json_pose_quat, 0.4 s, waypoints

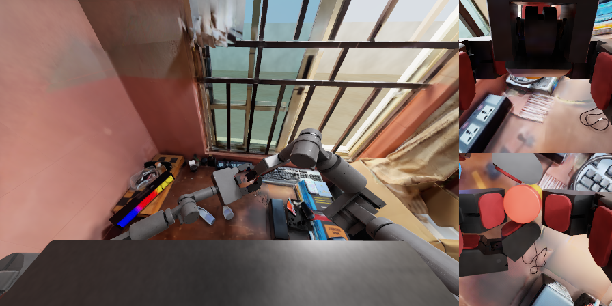R 630 -173 150, 38 17 -91, 42 -91 1, 9. L 632 -173 150, 50 -83 -23, -82 -37 -44, 18. Base. Head 0 43. Camera 134 -1 796, 73 0 -68, 0 -100 0
{"right": {"position": [0.630, -0.173, 0.150], "rotation": [0.043, -0.954, -0.211, -0.207], "gripper": 0.009}, "left": {"position": [0.632, -0.173, 0.150], "rotation": [0.170, 0.573, -0.534, 0.598], "gripper": 0.018}, "base": [0.000, 0.000, 0.000], "head": [0.000, 0.750]}

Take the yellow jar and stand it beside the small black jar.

{"right": {"position": [0.624, -0.169, 0.153], "rotation": [0.048, -0.954, -0.215, -0.205], "gripper": 0.027}, "left": {"position": [0.633, -0.173, 0.150], "gripper": 0.009}, "base": [0.000, 0.000, -0.001], "head": [0.000, 0.748]}
